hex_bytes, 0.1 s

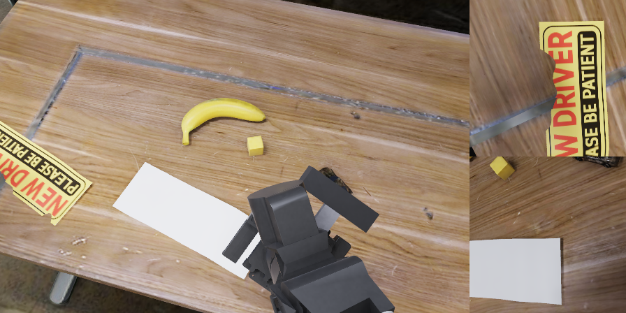R 36 609 186, -2 83 55, 82 34 -47, 74. L -423 609 338, -10 95 31, 59 -20 79, 74. Camera 750, 0 86 50, 100 0 0

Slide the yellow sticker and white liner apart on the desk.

done
